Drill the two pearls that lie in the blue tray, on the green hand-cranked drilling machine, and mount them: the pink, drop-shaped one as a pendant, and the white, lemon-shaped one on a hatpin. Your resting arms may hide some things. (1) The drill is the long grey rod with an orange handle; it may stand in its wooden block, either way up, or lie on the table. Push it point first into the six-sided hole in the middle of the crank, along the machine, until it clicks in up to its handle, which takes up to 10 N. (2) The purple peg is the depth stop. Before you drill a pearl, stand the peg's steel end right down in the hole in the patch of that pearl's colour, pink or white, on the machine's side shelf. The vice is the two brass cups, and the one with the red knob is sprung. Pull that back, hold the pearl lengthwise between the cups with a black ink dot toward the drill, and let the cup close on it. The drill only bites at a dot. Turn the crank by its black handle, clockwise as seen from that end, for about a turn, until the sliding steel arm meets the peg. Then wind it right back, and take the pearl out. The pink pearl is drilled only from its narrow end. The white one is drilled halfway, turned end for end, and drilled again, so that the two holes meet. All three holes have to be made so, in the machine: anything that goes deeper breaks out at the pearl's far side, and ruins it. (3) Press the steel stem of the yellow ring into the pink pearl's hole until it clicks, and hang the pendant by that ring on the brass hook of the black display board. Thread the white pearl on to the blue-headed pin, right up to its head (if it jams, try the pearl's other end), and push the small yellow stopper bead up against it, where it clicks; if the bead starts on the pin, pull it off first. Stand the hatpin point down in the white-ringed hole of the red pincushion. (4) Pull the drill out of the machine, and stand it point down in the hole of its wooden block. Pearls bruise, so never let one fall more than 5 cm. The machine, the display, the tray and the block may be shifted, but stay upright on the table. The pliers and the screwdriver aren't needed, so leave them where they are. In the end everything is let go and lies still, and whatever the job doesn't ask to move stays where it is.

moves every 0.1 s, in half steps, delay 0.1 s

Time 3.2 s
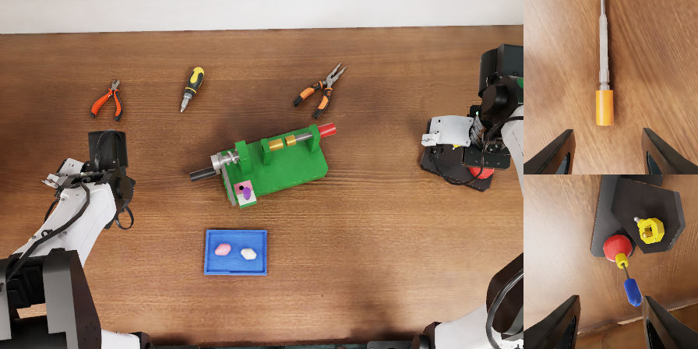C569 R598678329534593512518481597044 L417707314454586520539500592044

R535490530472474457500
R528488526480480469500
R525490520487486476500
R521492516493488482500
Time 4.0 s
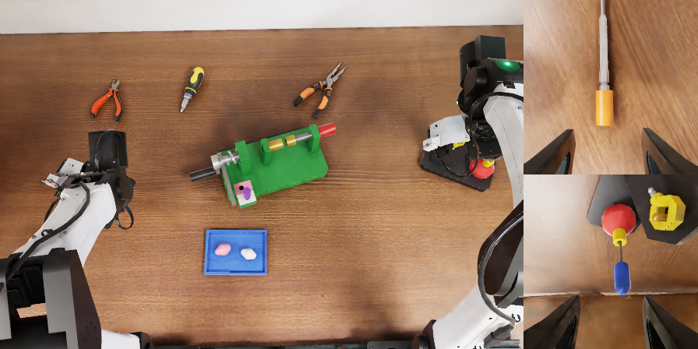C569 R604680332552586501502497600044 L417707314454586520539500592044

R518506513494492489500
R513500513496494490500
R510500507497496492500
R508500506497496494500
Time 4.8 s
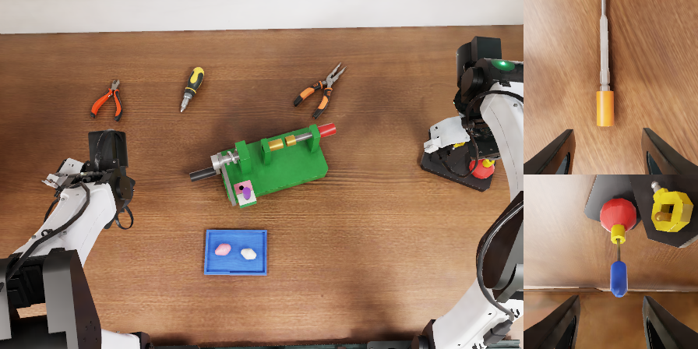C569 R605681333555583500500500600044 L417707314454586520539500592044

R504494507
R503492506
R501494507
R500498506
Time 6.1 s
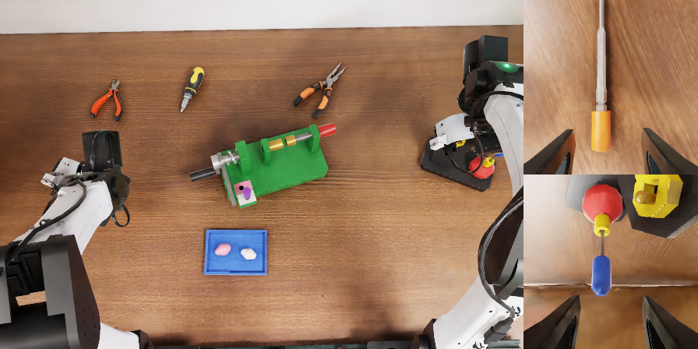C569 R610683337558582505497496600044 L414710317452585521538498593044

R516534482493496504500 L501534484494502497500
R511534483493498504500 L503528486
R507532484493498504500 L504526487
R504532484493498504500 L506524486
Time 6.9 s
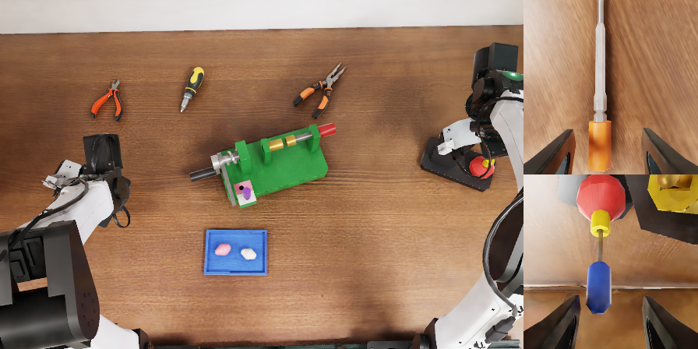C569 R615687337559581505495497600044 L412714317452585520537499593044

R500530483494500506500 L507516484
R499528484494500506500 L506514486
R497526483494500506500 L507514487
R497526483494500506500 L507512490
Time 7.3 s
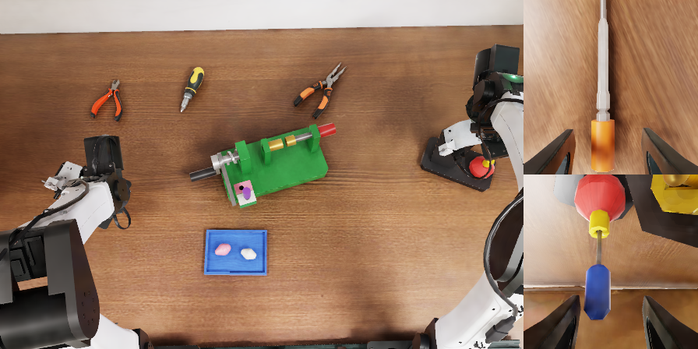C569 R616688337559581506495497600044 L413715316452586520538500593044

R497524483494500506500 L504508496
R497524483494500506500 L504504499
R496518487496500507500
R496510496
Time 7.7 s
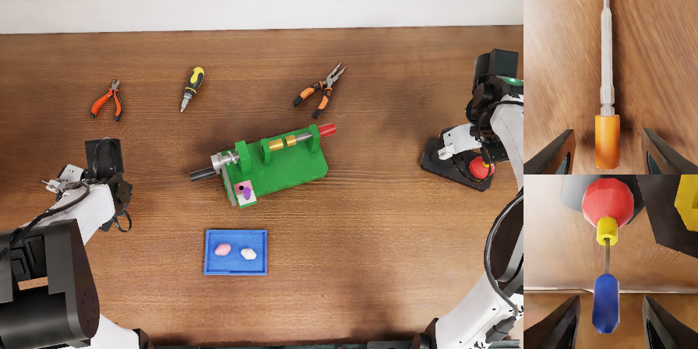C569 R616690336558582504495499600044 L413716315453586520538500592044

R496504499
R499502499
hold
hold
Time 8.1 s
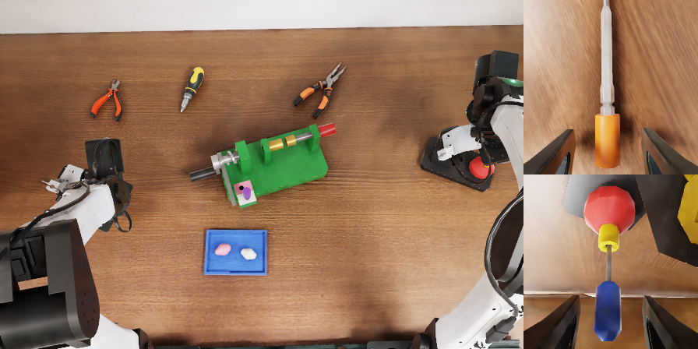C569 R615691335556583504495499600044 L413716315454586520539500592044

hold
R500500497499500499462 L500500500500500500462
R499500499499500499462 L500500500500500500462
R499500499499500499484 L500500500500500500485
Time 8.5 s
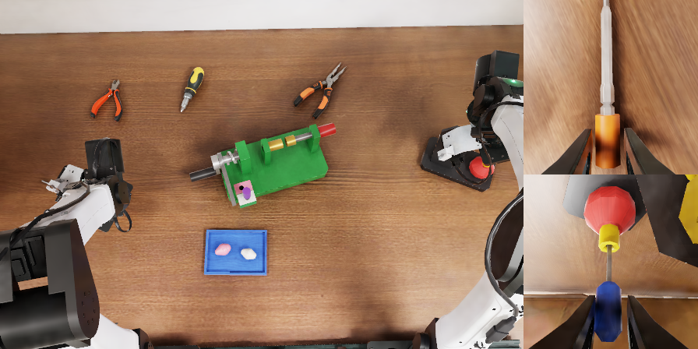C569 R615691335556583504495499600019 L413716315454586520539500592018

R500500500499500499490 L500500500500500500493
R500500500500502500490 L500500500500500500493
R500500500501500499490 L500500500500500500493
hold
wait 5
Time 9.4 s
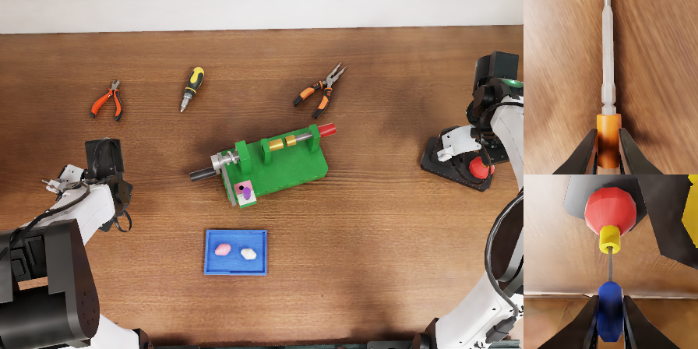C569 R615691335556583504495499600017 L413716315454586520539500592014

hold
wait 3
R501484499 L503476500500508500490
R501470499 L504450501500518500490
R501458501 L508442506501534501490
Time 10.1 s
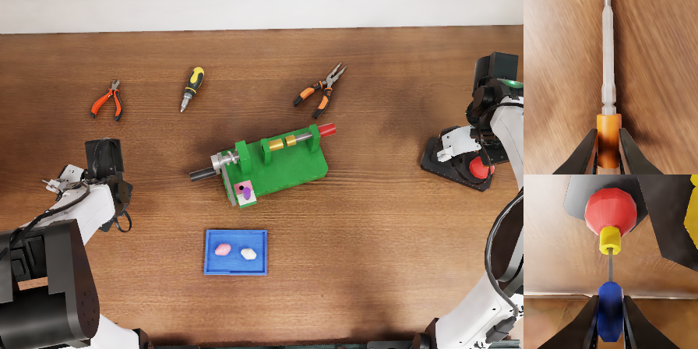C569 R615691335556583504495499600017 L413716314454587519540501592014

R501446504 L510442516507544501490
R503434511506500497490 L516456513504550501490
R504428518510500496490 L520464511503554500490
R487414513514498506490 L523466514503554500490
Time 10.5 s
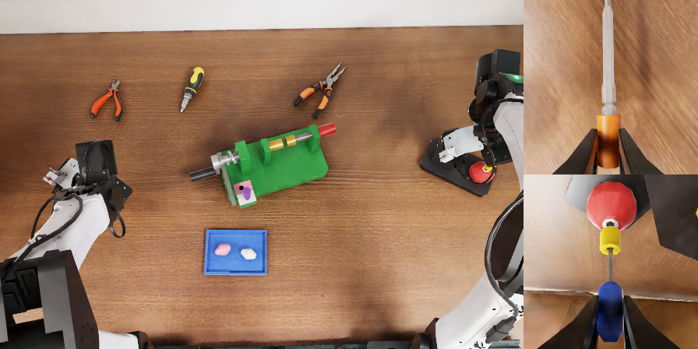C569 R615688333555583500495504600017 L415710315459587528558501582014

R473402507518496513490 L523464517504554501490
R472410508520496514490 L517470514504542501490
R449430508527492524490 L518472513506540500490
R426456505528488531490 L520472514506542500490
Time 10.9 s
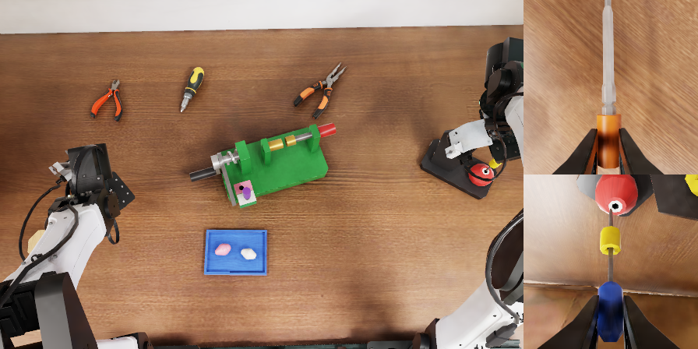C569 R613680331552586501494503600017 L419707316467587536575501566014

R424472500523486531490 L517472514507536501490
R412484491520484537490 L518470516508538500490
R405492490520484540490 L521470513508542500490
R417490495518486535490 L518470513508536500490
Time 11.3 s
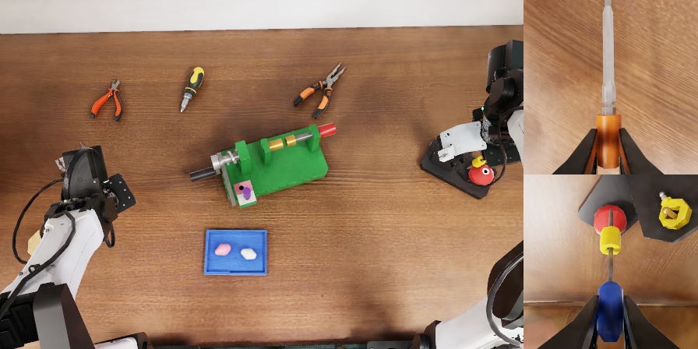C569 R603677328539591509489495599017 L421706317475587542586500551014

R411486495521486538490 L523470514508540500490
R404488494524486541490 L524470516507542499490
R414488495520486537490 L521472513507536499490
R410484494521486538490 L523470514507538499490
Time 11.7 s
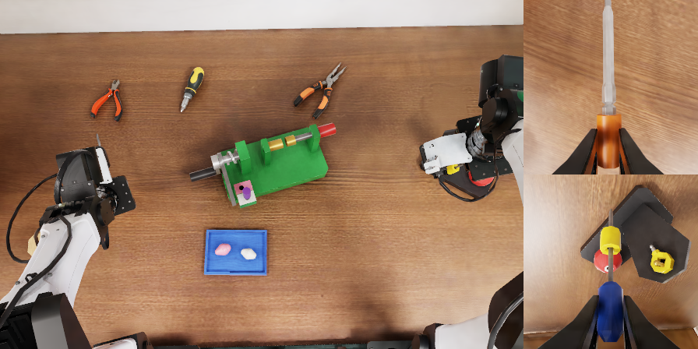C569 R592678325524596516484487598017 L424704318483587546594500534014

R402488493522486543490 L524466516508542500490
R412486491518488538490 L520464517508538500490
R407484491518488541490 L521458521511540500490
R401486491521486544490 L521454524511542500490
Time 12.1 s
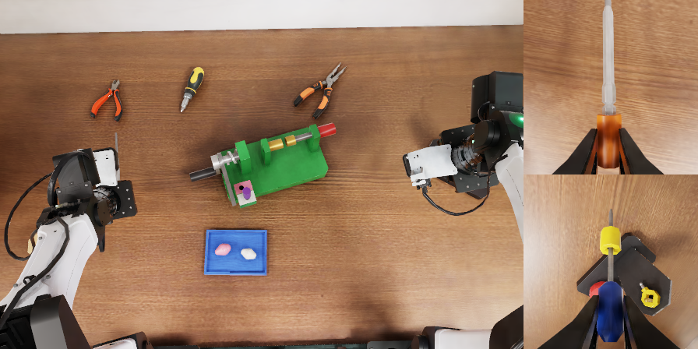C569 R581679322508597523481478596017 L427705317493588546599499517014

R411486490518488541490 L518452527514536500490
R407482488518488541490 L518450530514540500490
R398482488520486545490 L521452527514542500490
R410482488515488541490 L517452528514538500490
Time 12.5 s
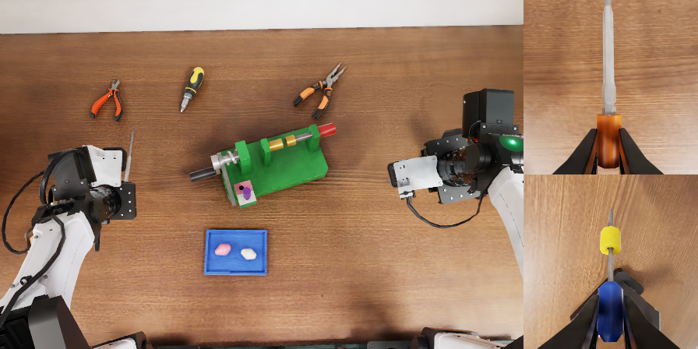C569 R570680319492595530480469593017 L430703318502588547600498499014

R405480484515486544490 L521456527514540500490
R400482484517486545490 L523458526513542499490
R408480484515486541490 L521460524511538497490
R405478481513486544490 L521462524511540497490
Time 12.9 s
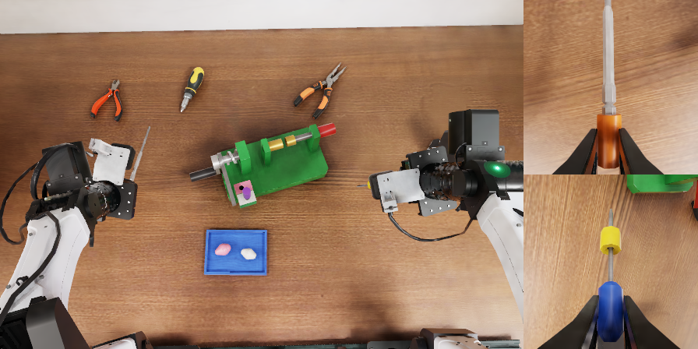C569 R559681316474590535480459589017 L433700319511588547598498480014

R401478480515486547490 L523464523511542497490
R411480478511486542490 L520466523511538497490
R408478476510486544490 L521464524511540497490
R403476476513484547490 L523464523511542497490
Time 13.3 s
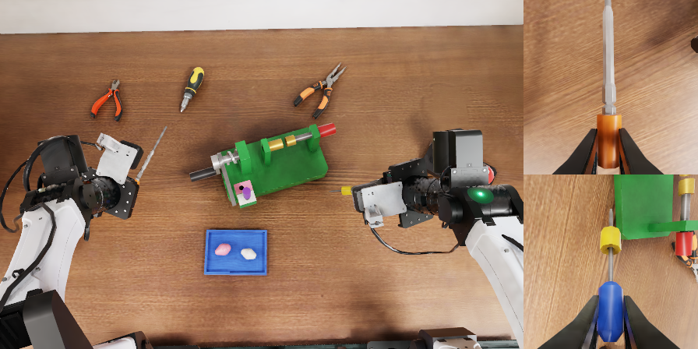C569 R548682313459582539481450585017 L436698320520587544593498463014

R412478474508486542490 L520464523511536497490
R411478470505486542490 L523464523511540497490
R405476470507484547490 L524464521511542497490
R417478470504486541490 L523466523511538497490
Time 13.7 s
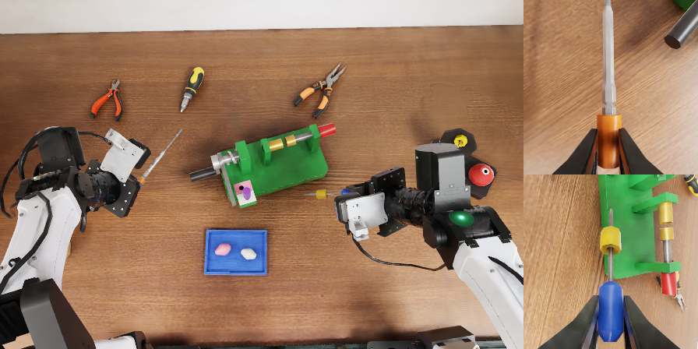C569 R536682310443571542485441579017 L439697320528587540585497447014

R415478463503484542490 L525464523513540496490
R408478464505484545490 L527464521513544496490
R421480463501484541490 L525466523513538496490
R431484462496484535490 L525466523513536496490
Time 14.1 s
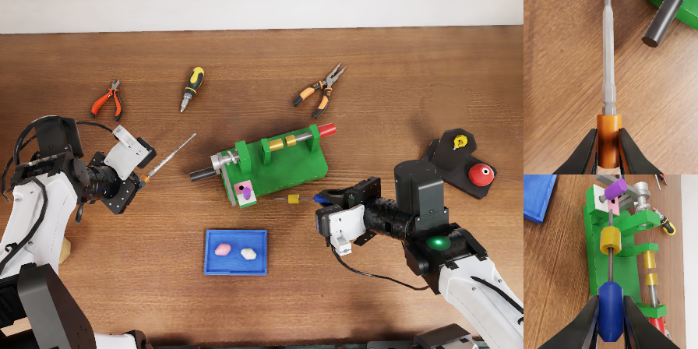C569 R524682307429556543491432573017 L441695321535587534574496432014

R435480469497486534490 L525468520510534496490
R436482470497486531490 L525468520511532494490
R446492472493486527490 L525470520513530496490
R459496476491488520490 L523472517511524494490
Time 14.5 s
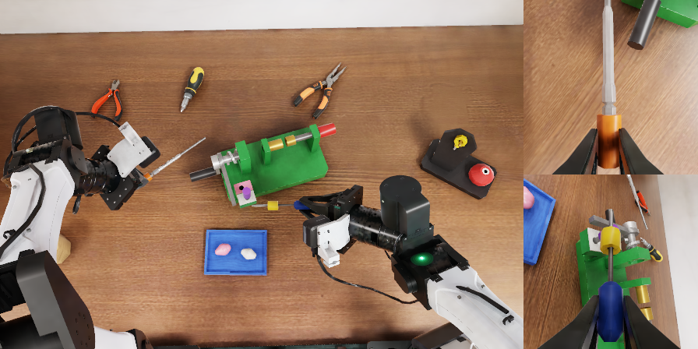C569 R515681304420543542497428569017 L442694322540587529563496423014

R472494480491490514490 L527470518510530496490
R479490484493492510490 L530468518509534494490
R483486489494492508490 L530468521511536494490
R484486490497492508490 L530468521511536494490
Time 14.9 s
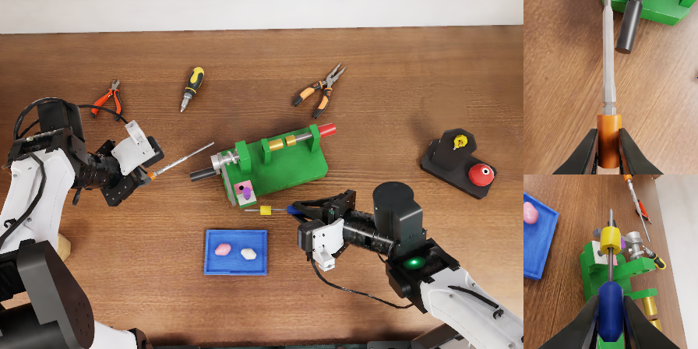C569 R513682303418541540499429571017 L444693322544587523553496415014

R484486490497492508490 L530468518511536494490
R484486490497492508490 L531468520511538494490
R487488490497492506490 L527472518511530494490
R492490494499496504490 L523476517511520494490
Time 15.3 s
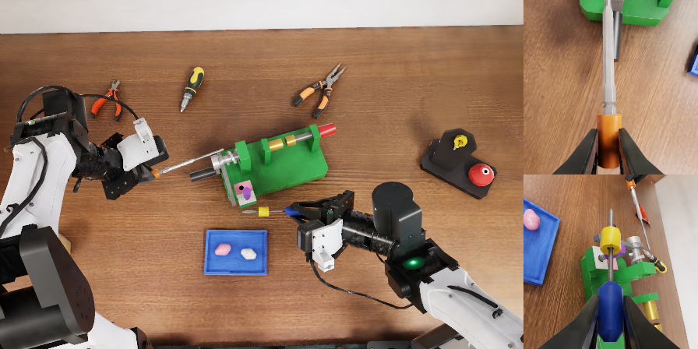C569 R512681302416539538500430572017 L447691323547587516538496408014

R496490499 L518478513510512493490
R497492503 L516478513507508493490
R499492504 L516478513507506493490
R499492504 L516478513507504493490
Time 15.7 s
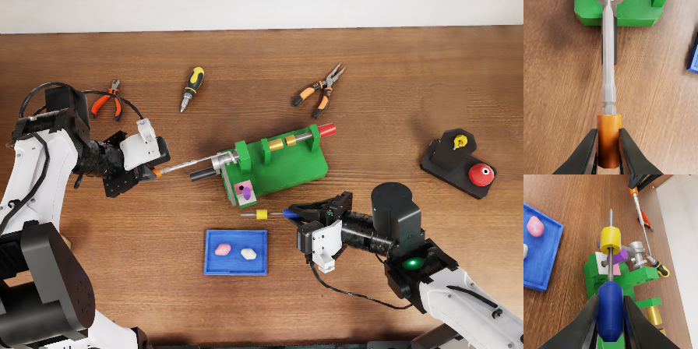C569 R511681301415539536499431573017 L448691323548586515533498406014

R499492504 L513482510506502494490
R499492504 L508488506
R499494504 L506492503
R500492506 L501494501
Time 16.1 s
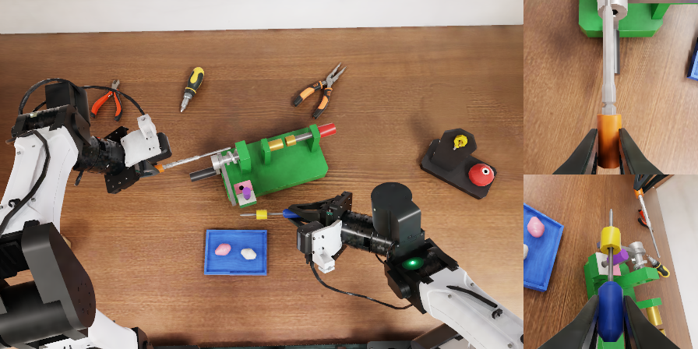C569 R511681301415539536499431573017 L449689325551585516531500405014

R500494506 L500496500
R500494506
R500496503
hold
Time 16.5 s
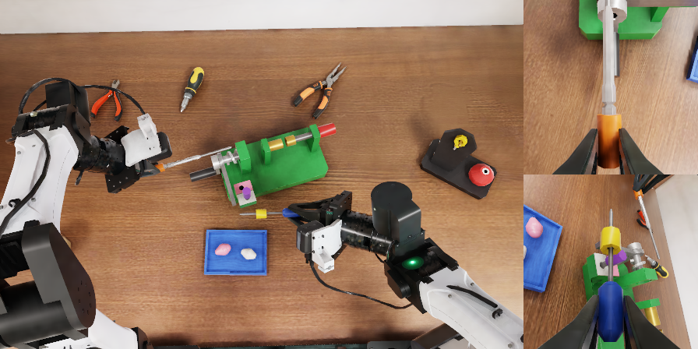C569 R511681301415539536499431572017 L450688325551584516531500405014

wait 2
L475484491
L451468481
L441464486
L439496490508502500490
L451526490508504500490
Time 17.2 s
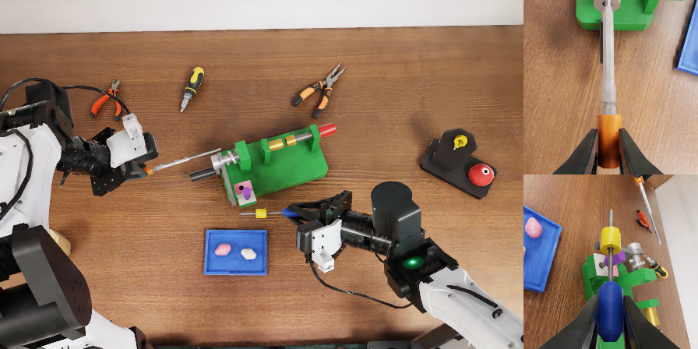C569 R511680301415538536499431572017 L444685322551585515532497405014

L459542487503504500490
L469550483
L482554484
L489556486
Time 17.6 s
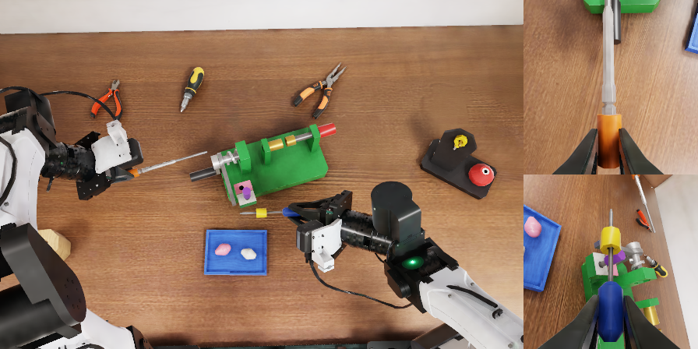C569 R511681301415539537500431572017 L438687322551584518531501405014

L494552486
L496548487494500497490
L496544487494500497490
L496544487494500497490
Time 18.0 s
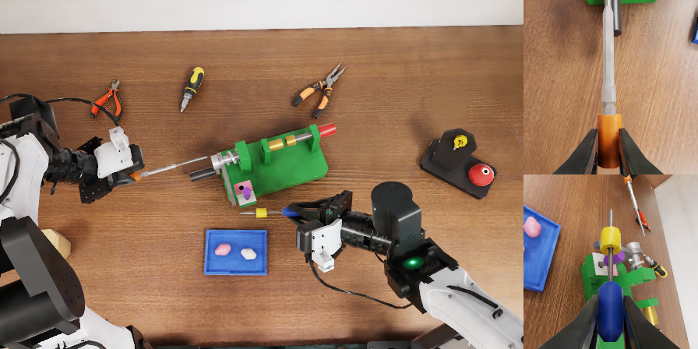C569 R511680301415538537500431572017 L438692321551584518530502405014

L496544484494500497490
L496544484493498496490
L496536484493498496490
L496530487493498496490
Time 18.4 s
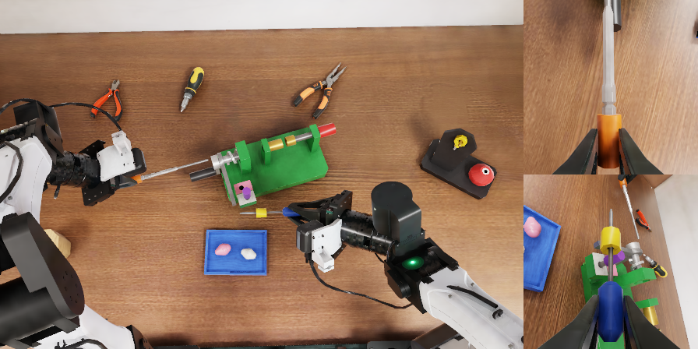C569 R511680301415538537500431572017 L438695321551584518530503405014

L496526487494498497490
L496526487494498497490
L496524487494498497490
L496524487493498496490
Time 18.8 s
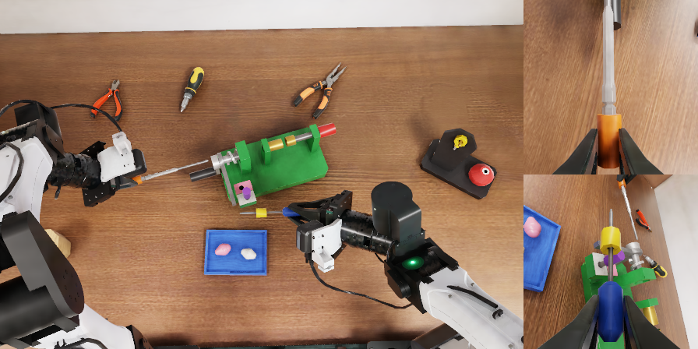C569 R511680301415538537500431572017 L437695321551584518530502405014

L497520492494500497490
L500512494
L500504497
hold
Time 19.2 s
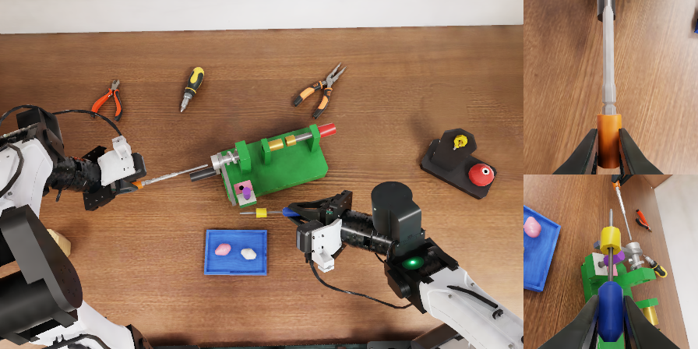C569 R511680301415538537500431572017 L437698320552584516530499405014

hold
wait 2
L504500501
L507500501
L508500503
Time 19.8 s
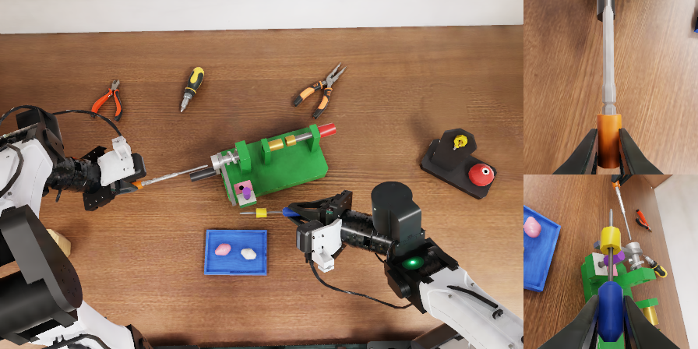C569 R511680301415538537500431572017 L437698320552584516530499405014

L511500503
L513498504
L516498504
L518498504
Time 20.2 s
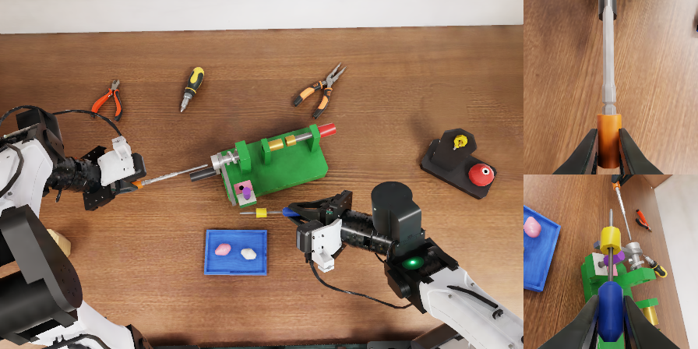C569 R511680301415538537500431572017 L437698320552584516530500405014

L520498506
L518498504
L518496504
L521496504
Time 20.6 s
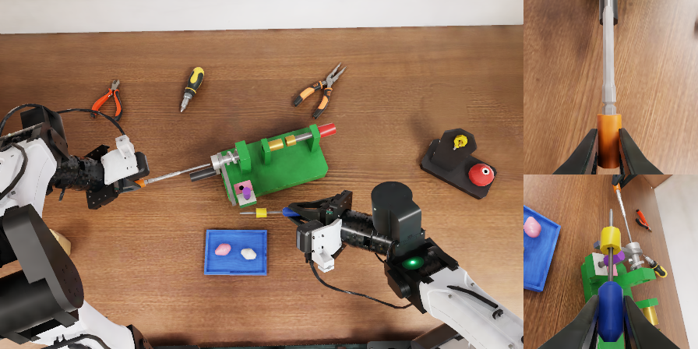C569 R511680301415538537500431572017 L438698321552584516530500405014

L525496506
L525496506
L525494506
L525492506
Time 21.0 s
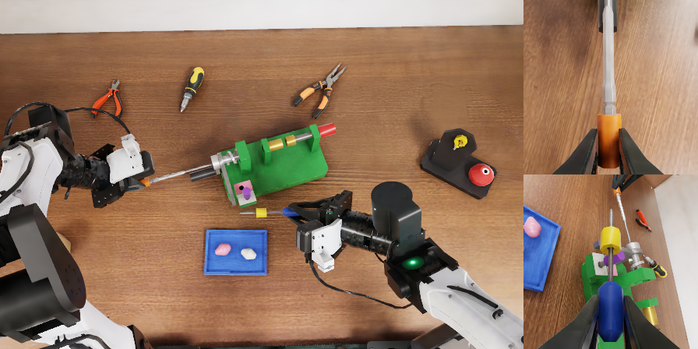C569 R511680301415538537500431572017 L441699321552584516530500404014

L523492506
L525492506
L525490506
L524490504
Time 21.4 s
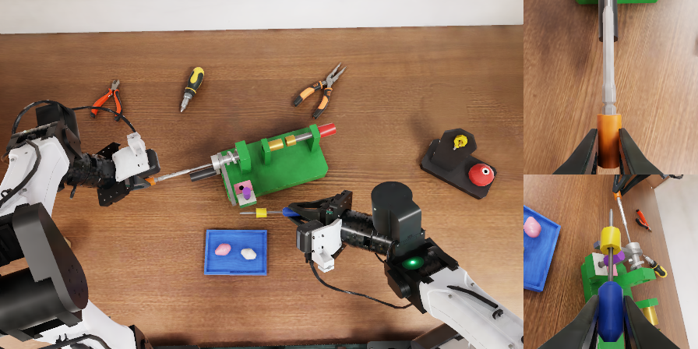C569 R511680301415538537500431572017 L443699322552584516530499405014

L523490506
L523490506
L523490506
L521490504
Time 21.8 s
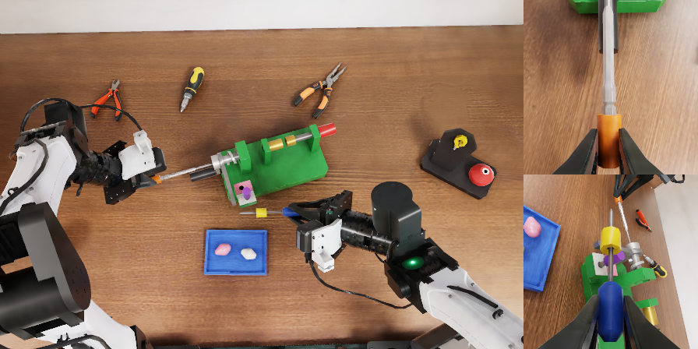C569 R511680301415538537500431572017 L446699323553583515530499405014

L521488504
L521488504
L521488504
L521488504
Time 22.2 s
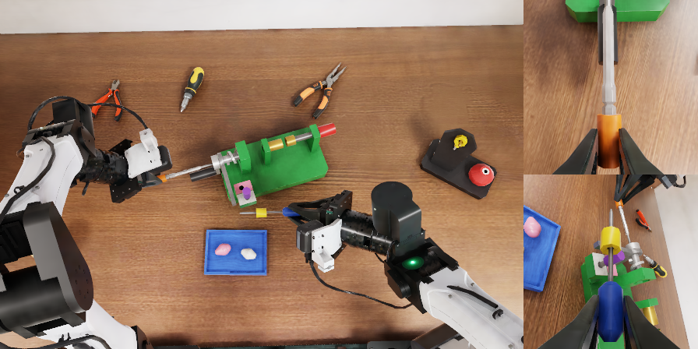C569 R511680301415538537500431572017 L449700324554583515530498405014

L518488504
L518488504
L520488506501498504490
L518488504503498506490
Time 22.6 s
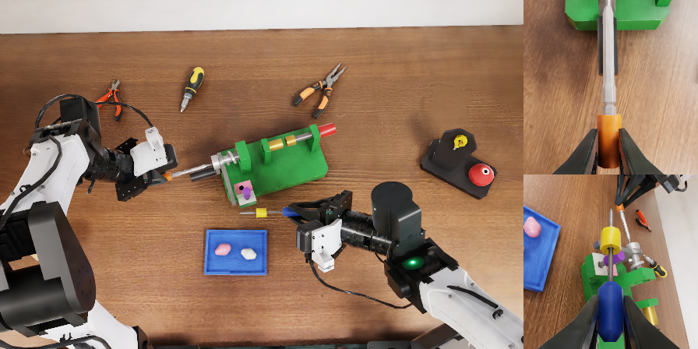C569 R511680301415538537500431572017 L451700325554583515530498405014

L518488504501498507490
L520488503500498506490
L518488504501498507490
L517488506501498507490
